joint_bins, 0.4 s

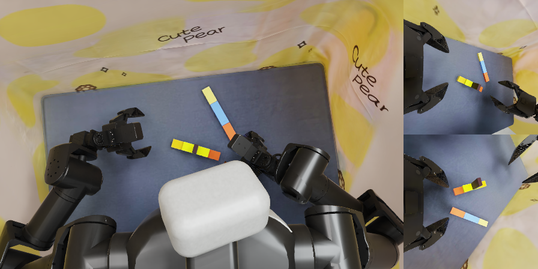R joints 12 -43 28 -151 -35 81 -7, 216 -95 72, 29 36 -89, 79 -62 0, 92. L joints 24 48 -4 -140 -14 41 -62, 284 171 118, 17 -53 -83, -98 -16 -9, 92. Camera 172 6 1255, 8 0 -100, -5 -100 0

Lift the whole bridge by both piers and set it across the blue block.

105 121 149 134 112 127 118 255 107 134 100 135 120 124 120 255
